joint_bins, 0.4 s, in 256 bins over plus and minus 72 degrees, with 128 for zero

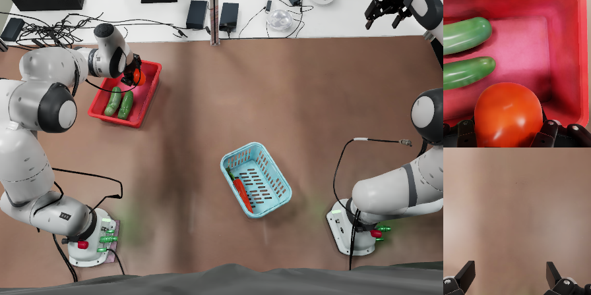R joints -2 4 -1 -86 -2 89 -7, 569 -569 465, -4 -2 -100, 3 -100 2, 88. L joints -21 24 7 -113 -4 148 -79, 644 372 128, 19 -4 -98, 91 -37 19, 63. Camera -185 16 1182, 40 -2 -92, -4 -100 1

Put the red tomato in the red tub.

128 128 128 128 128 128 128 255 138 150 130 154 120 122 128 70
